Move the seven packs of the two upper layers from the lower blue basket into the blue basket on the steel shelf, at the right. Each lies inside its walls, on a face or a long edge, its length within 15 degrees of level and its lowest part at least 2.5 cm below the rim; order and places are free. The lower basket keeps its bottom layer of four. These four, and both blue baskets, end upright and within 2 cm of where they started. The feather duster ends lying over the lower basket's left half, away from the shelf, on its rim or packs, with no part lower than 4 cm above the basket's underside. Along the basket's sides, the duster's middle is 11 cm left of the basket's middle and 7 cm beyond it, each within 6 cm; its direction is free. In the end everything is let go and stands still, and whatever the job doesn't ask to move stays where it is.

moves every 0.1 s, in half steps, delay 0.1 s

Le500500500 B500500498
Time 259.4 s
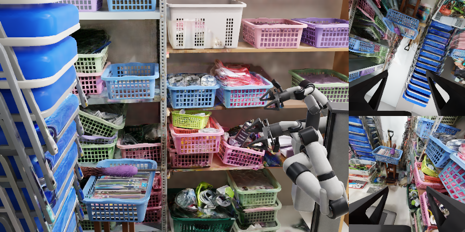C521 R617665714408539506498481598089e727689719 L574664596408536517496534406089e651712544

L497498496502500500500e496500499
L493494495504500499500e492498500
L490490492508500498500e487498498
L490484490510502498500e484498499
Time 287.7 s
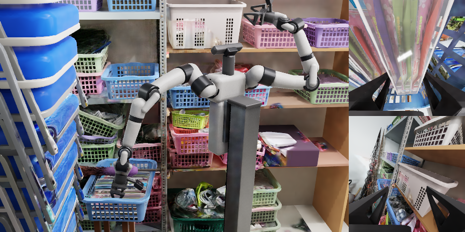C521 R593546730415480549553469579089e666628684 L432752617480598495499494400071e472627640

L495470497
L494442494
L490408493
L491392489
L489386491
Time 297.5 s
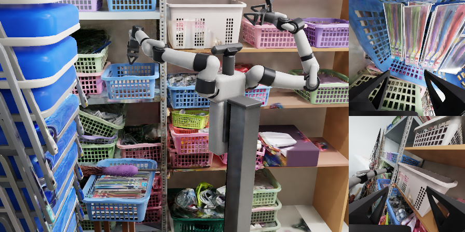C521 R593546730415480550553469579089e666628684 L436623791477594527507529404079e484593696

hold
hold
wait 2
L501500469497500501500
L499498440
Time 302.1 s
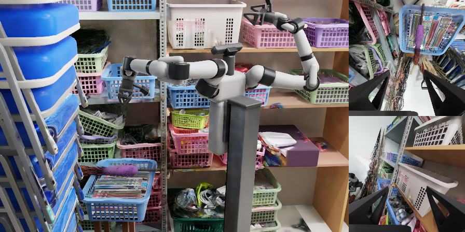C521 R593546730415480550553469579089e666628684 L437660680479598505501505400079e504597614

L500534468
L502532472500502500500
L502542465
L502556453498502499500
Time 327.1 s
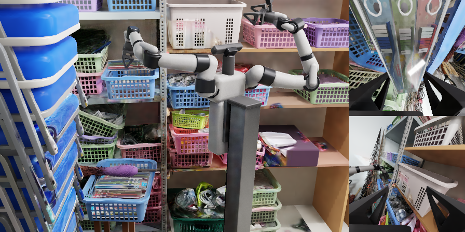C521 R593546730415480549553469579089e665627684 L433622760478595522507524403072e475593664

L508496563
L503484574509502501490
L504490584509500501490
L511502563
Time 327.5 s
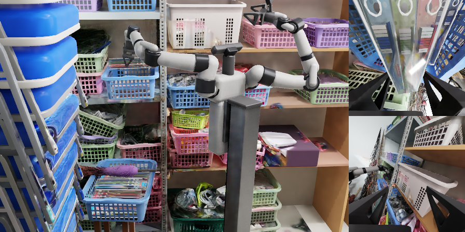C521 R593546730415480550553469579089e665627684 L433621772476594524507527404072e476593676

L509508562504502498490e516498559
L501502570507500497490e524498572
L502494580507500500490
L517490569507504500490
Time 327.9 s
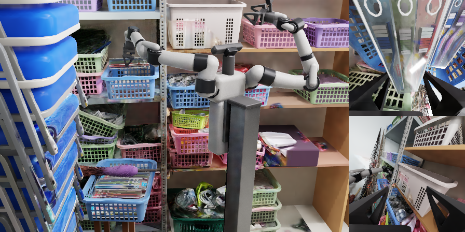C521 R593546730415480549553469579089e665627684 L431622783477594526509528405072e479594688

L519520561
L505544557498500499490
L502540544e527510557
L513550531496504495490e520508535
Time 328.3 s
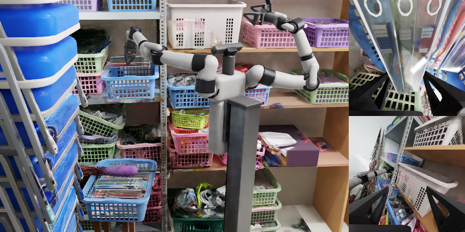C521 R593546730415480550553469579089e665627684 L431627792476594524509527404072e483597698

L514548522497504498490
L509552516497502498490
L504560512495500497490
L506562513495500497490
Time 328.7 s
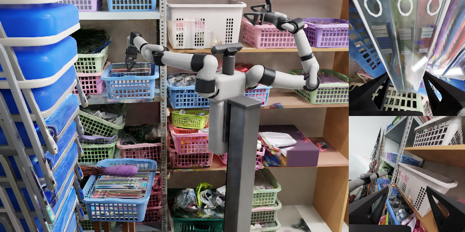C521 R593546730415480550553469579089e665627684 L432637794477595521508523403072e484599703

L507558514497500498490
L503536509498500499514
L502512508501500498508e508500510
L505500511503500499505e511494509
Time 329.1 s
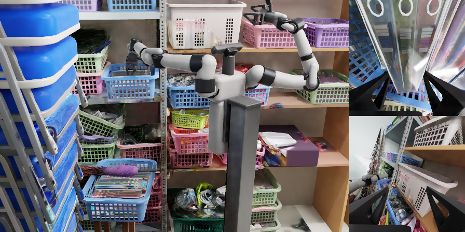C521 R593546730415480550553469579089e665627684 L432645794478596517509519402080e484602704

L508496510
L508498510
L504502508
L504478501506500499500
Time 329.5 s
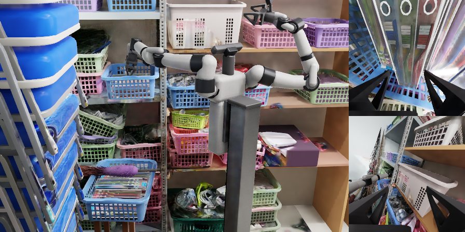C521 R593546730415480550553469579089e665627684 L432644795477596518508520402080e484601704

L503448495510500499500
L497418486513500502500
L492404480515498503500
L493420481511498502500
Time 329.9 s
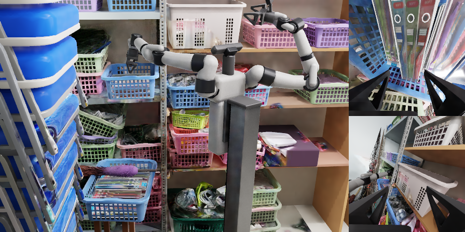C521 R593546730415480550553469579089e665627684 L434631794478594526507528404080e484597701

L496440485506498502500
L498470492
L499492494
L499500494
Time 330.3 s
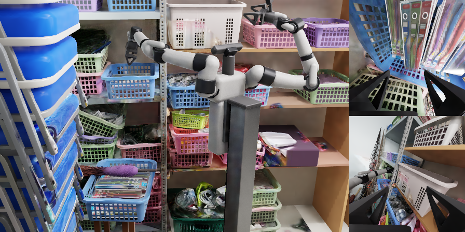C521 R593546730415480550553469579089e665627684 L433624793476593529507531405080e485594698

L499500494
L497500493
L497500493
hold
hold
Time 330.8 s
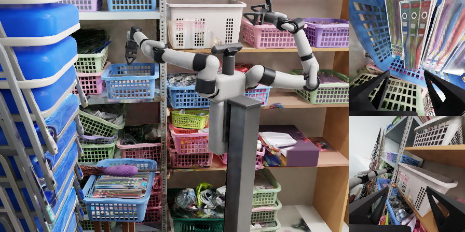C521 R593546730415480550553469579089e665627684 L433624792477593529508531405080e484593697

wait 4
L503500471
L504500440497502501500
L490490436
L484484434500496500500
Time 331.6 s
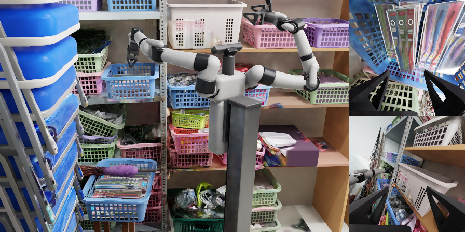C521 R593546730415480550553469579089e665627684 L435625784478594526505528404080e482591688

L492492430
L499496430497500501500
L495492453
L493490452502498501500
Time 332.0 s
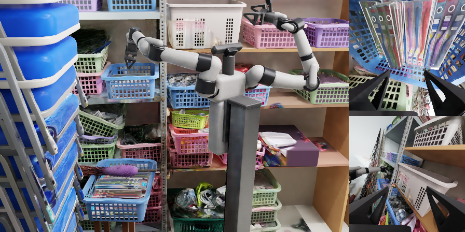C521 R593546730415480550553469579089e665627684 L434625770478595523506525403080e481588675

L501498441498500499500
L502496429497502501500e514480440
L493490450e515482460
L498486456502500501500
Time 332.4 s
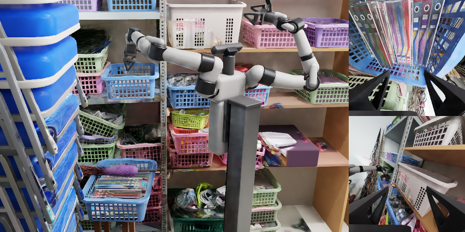C521 R593546730415480550553469579089e665627684 L433626757478596519507521402080e482586665

L507492447
L504498430497502501500
L493494450
L498492453
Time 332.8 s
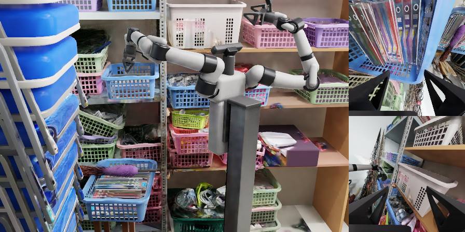C521 R593546730415480550553469579089e665627684 L434624746478596519506521402080e485584655

L506498441497502501500
L502498429
L496494449498498499500
L500498450497500501500
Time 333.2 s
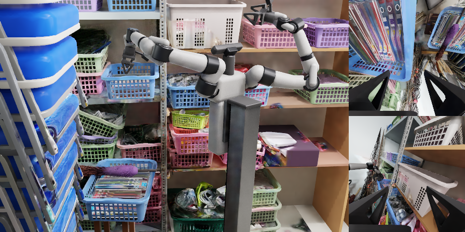C521 R593546730415480549553469579089e665627684 L435624734478596517505519402080e488584646

L504502440496502499500
L501500426496502499500
L496496449
L499510451497498501500
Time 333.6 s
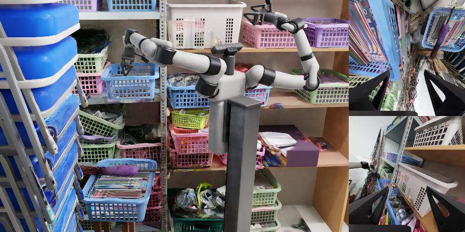C521 R593546730415480549553469579089e665627684 L435625722479597515504516401080e491585638

L504522445
L502526432494502501500
L495512451
L497522462
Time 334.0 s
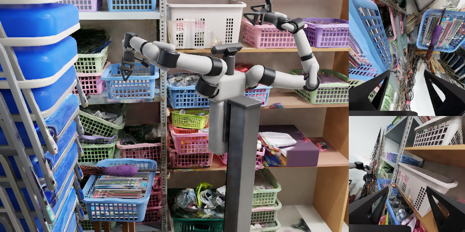C521 R593546730415480549553469579089e665627684 L436629711480597512503513401080e494587631

L499540458497502501500
L497552450
L493532467
L498536474499500502500
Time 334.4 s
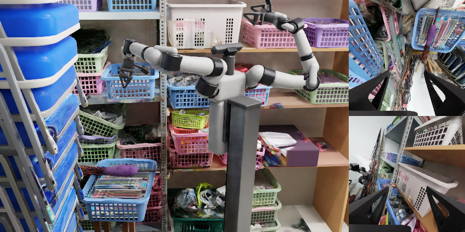C521 R593546730415480549553469579089e665627684 L436638702481598509503510401080e497590625

L497550472
L499564466
L493540474500500500500
L497542476498502499495
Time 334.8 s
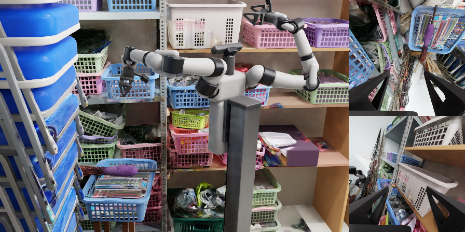C521 R593546730415480549553469579089e665627684 L436648696480598508502509400080e499592622

L497554472499502502495
L498568463497500501500
L498546474
L497540479
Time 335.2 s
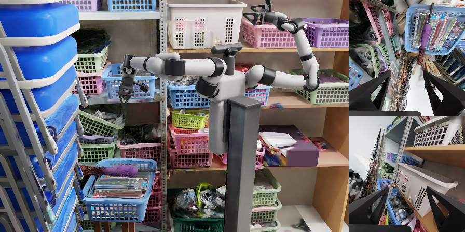C521 R593546730415480549553469579089e665627684 L436658690480598506501507400075e500594619

L498552474500502500500
L498568460496502499500
L499546473
L498542477
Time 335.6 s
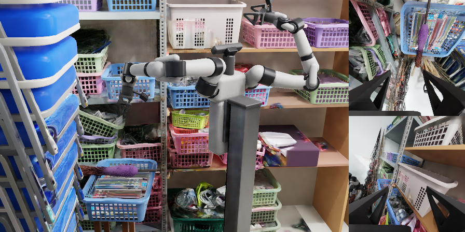C521 R593546730415480549553469579089e665627684 L436668684480598505501505400075e501595618

L498552474500502500500
L500568461
L498546474
L496542478497500501500
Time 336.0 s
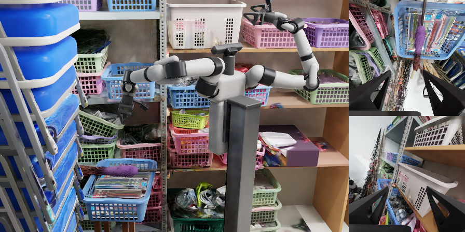C521 R593546730415480549553469579089e665627684 L437679678481598504499504400075e501596618

L493552471
L496568459
L495546472
L491540474497500501495
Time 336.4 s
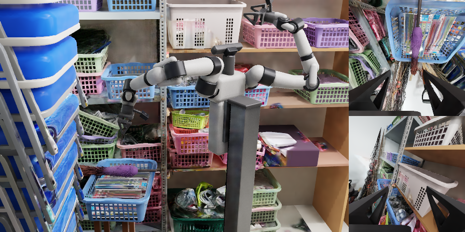C521 R593546730415480549553469579089e665627684 L437689672481598503499503400075e499597618

L488550471498500503495
L493566459496500502500
L499548473
L490544486
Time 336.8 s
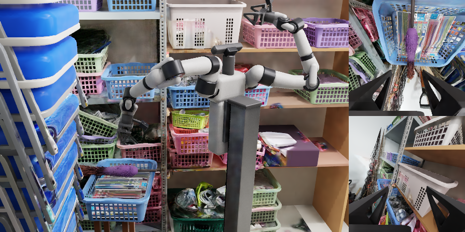C521 R593546730415480549553469579089e665627684 L436700666481598501499501400071e497597621

L483552493
L489556488496502499500
L493548488
L491530496
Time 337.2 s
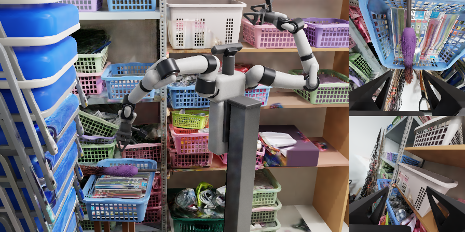C521 R593546730415480549553469579089e665627684 L434709664481598501499501400071e492598626

L491526499
L491524499
L493522500
L493520500
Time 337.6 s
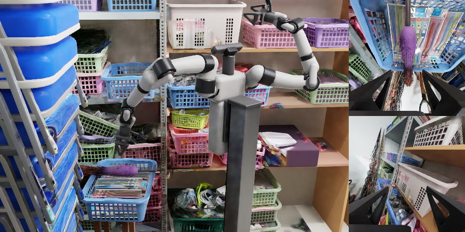C521 R593546730415480549553469579089e665627684 L433713664481598500499500400071e488599629

L492518502
L492516502e488510504
L492514502e489510502
L500516493
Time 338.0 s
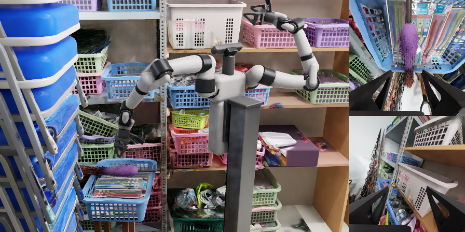C521 R593546730415480549553469579089e665627684 L430715666479598502498501400071e486600631

L506516487
L497506498
L496502502
L498502503
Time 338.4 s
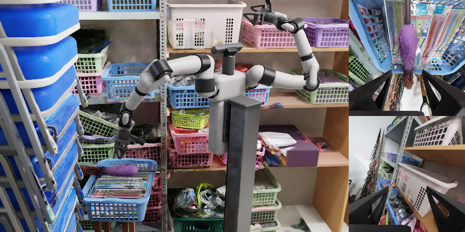C521 R593546730415480550553469579089e665627684 L432717664481598500499500400071e485601632

L496500502
L496500502
L490530501
L484558499
L492552497
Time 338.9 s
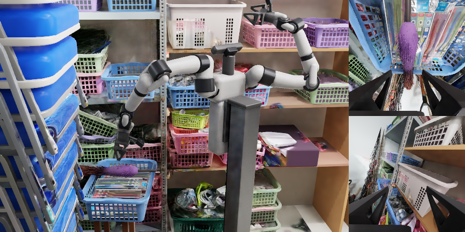C521 R593546730415480550553469579089e665627684 L430723663480598500499500400071e482603635

L493552503501500498492
L482560502502498501492
L487562498
L496556502
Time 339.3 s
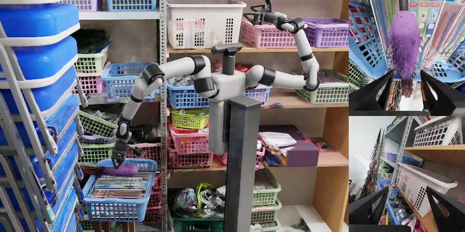C521 R593546730415480549553469579089e665627684 L428734662480598500499500400063e476610642

L489546502
L489542502
L496526502
L499510504500498500460
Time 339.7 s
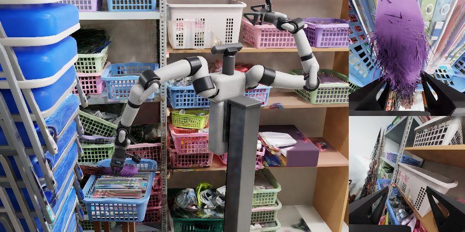C521 R593546730415480549553469579089e665627684 L426742662480598500499499400063e472616646

L497500505502498501460
L497498505502498501460
L498498503500498500472
L498498503500498500486
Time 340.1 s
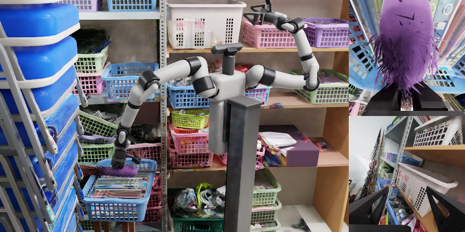C521 R593546730415480549553469579089e665627684 L426742662480598500500500400013e472617647

L499500504500500500488
L501500503500500500488
L499500502500500500488
L498482499
L500466500
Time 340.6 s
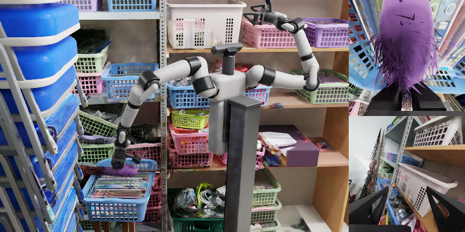C521 R593546730415480549553469579089e665627684 L425741663480598500500500400013e472616646

L498460499
L497464493
L501480491
L500490493
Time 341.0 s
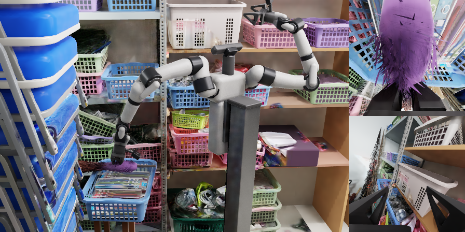C521 R593546730415480549553469579089e665627684 L425735664479598501501501400013e474612644

L502498494
L502498494
L502498494
L502498494
L502498494
hold
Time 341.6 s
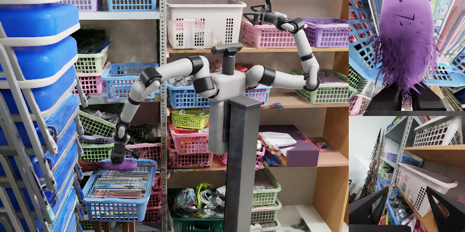C521 R593546730415480549553469579089e665627684 L425735663479598501501501400013e474612644

hold
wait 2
L498500470
L500500440
L500500442500500500490
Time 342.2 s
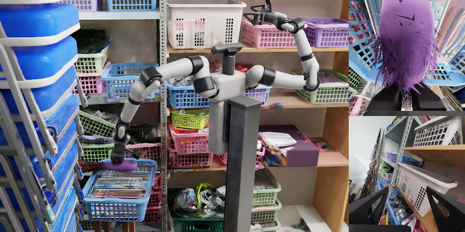C521 R593546730415480550553469579089e665627684 L425735659480598501499501400013e474611643

L497500436
L499502437503502499490
L499502422
L502502415
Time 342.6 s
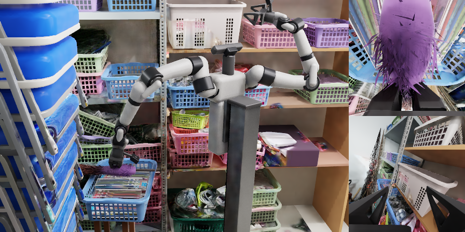C521 R593546730415480550553469579089e665627684 L425735646480598501498501400013e475612641

L500502421500502500490
L500502425
L502502422
L503502420
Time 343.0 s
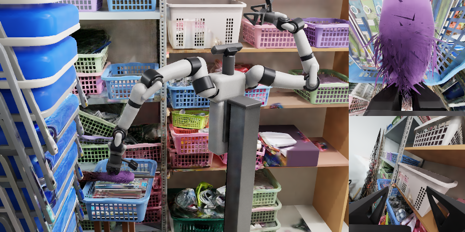C521 R593546730415480550553469579089e665627684 L424735632479598502497501400013e475614640

L503502420498502499490
L501512423
L501524426
L503522456
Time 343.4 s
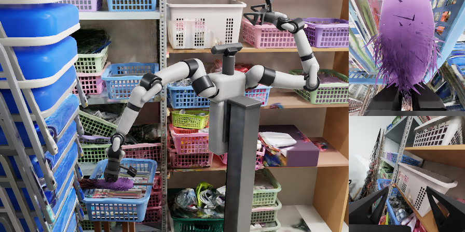C521 R593546730415480550553469579089e665627684 L425736614480598500497499400013e474619640

L503530492
L495536504
L498528503504502501540e494526498
L503512499503502499540e498508492
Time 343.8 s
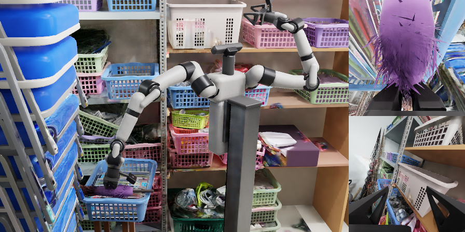C521 R593546730415480549553469579089e665627684 L424742614480598502497501400020e472625641

L506500487498500499534
L504498486497498501514
hold
L503502502
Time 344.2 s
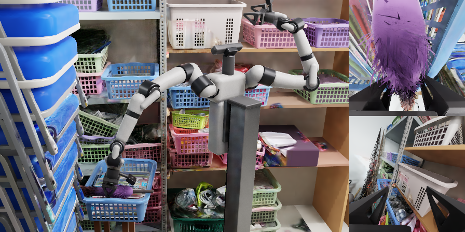C521 R593546730415480550553469579089e665627684 L424742613480598502496501400053e472626640

hold
hold
L499466497500500500516
L499432497500500500516
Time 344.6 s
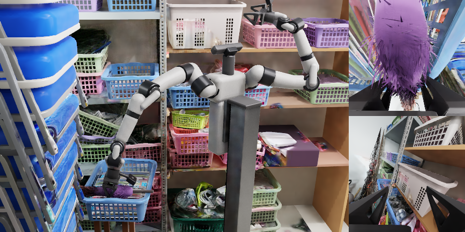C521 R593546730415480550553469579089e665627684 L426741613481598502496501400060e473623639

L491412496501500503520
L487416498501498503513
L496454502500500500507
L497484505
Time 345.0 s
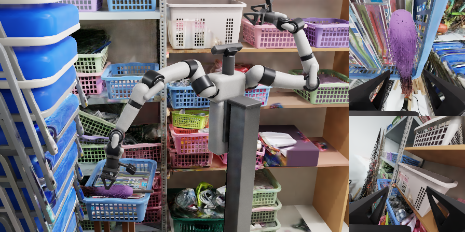C521 R593546730415480550553469579089e665627684 L423726612479598502497501400079e477613635

hold
L502502504
hold
hold
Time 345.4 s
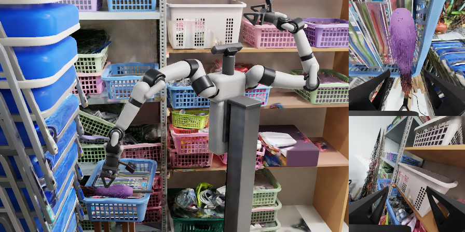C521 R593546730415480550553469579089e665627684 L424726612479598501496501400079e478611634

L509496530
L518494560500498500500
L510492550
L505486542
L515486549
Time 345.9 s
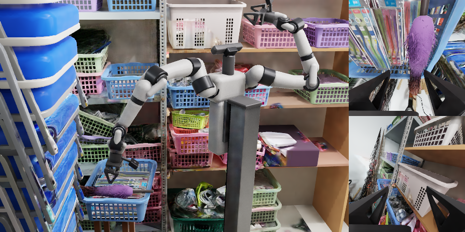C521 R593546730415480550553469579089e665627684 L427726621480598500496499400079e481607632

L518486567
L516486566503498499505
L517486564502496501505
L515486560
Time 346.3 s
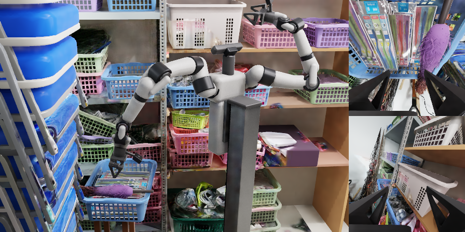C521 R593546730415480550553469579089e665627684 L432724635481598500496499400082e484603630

L513486564503496502500
L512486565
L513488564
L503508550
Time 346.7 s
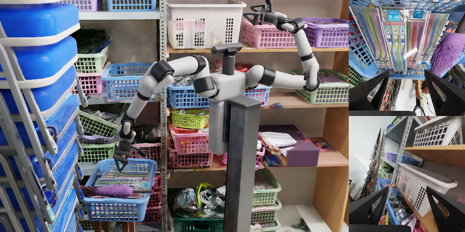C521 R593546730415480550553469579089e665627684 L436723648481598500497499400082e486602629

L491524535
L491532528
L496528521
L494516513
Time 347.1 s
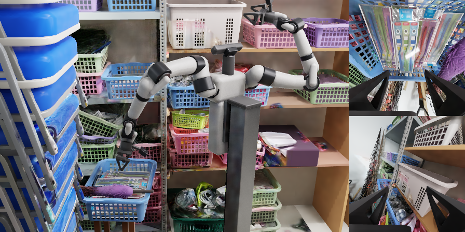C521 R593546730415480550553469579089e665627684 L435727653480598501498500400082e483604631

L493514507
L489514502
L492516502
L491514506
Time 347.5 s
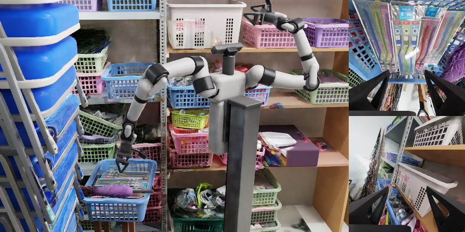C521 R593546730415480550553469579089e665627684 L434731653480598499498499400082e481606634

L492512504
L492512504
L492510504
L494506506
